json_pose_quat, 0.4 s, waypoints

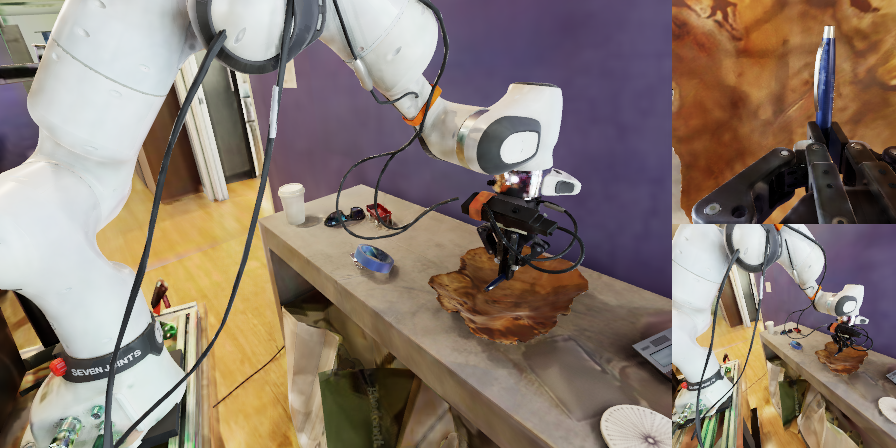R 677 -21 67, -3 0 -100, -35 94 1, 11. Camera 210 -505 498, 24 87 -44, 94 -31 -10
{"arm": {"position": [0.677, -0.021, 0.067], "rotation": [0.014, 0.180, -0.984, -0.003], "gripper": 0.011}}

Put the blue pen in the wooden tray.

{"arm": {"position": [0.694, -0.027, 0.056], "rotation": [0.002, 0.195, -0.981, 0.003], "gripper": 0.000}}
